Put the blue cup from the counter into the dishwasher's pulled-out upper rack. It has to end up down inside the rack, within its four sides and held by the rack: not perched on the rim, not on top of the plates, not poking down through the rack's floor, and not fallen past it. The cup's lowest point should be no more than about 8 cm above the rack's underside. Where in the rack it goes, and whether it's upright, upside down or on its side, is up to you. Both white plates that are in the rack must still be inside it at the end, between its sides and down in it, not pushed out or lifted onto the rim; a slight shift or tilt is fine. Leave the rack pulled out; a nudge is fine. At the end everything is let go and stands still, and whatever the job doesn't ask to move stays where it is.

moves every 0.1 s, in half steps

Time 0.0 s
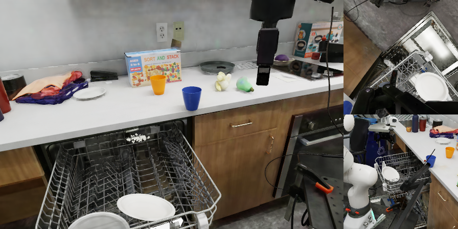C527 R546542355504600500461501408088e652458307

R492504518502492501460
R487508536502486501460
R471516577504476502460
R456520612506470502469
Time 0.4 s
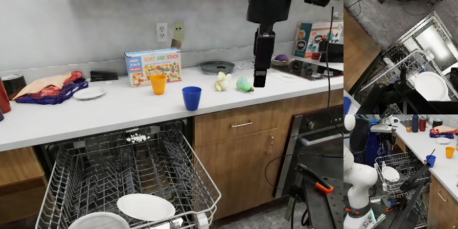C527 R544544360503600501467502406061e649457309

R443526641506464501478
R434530657507460499487
R429532663509458500500
R428532667509456500500
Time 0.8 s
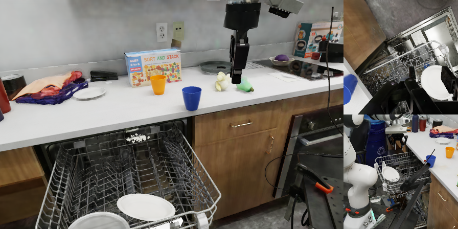C527 R537548380501600504485504401043e637454317

R428532667509454500500
R428530667510454498500
R430532668512454498500
R429536665511456500500
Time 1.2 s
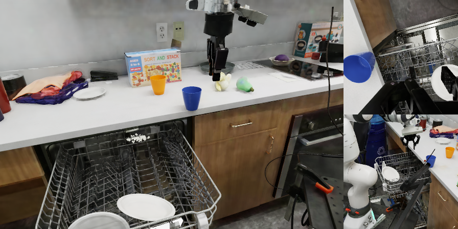C527 R528553403499600508507509401043e621455327

R432548658509460500500
R433556650506462501500
R440564624504470502500
R447570601504476502500
